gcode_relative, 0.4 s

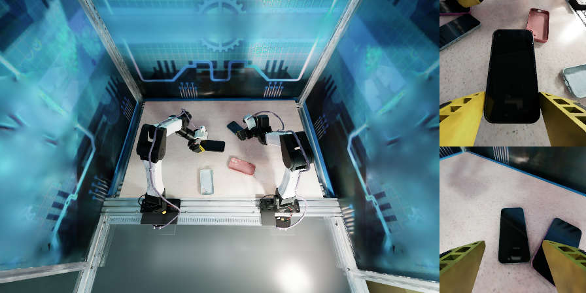R 447 -148 70, 62 51 -59, 63 -77 0, 85. L 344 95 59, -15 -69 -71, -99 14 7, 74. Camera -191 -5 972, 50 1 -87, 0 -100 -1

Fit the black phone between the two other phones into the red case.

T1 G91 G1 X-0.2 Y-0.3 Z1.7 A-0.2 B-0.2 C-0.2 S84.9
T2 G91 G1 X23.5 Y0.8 Z2.6 A-0.2 B0.3 C17.8 S32.6
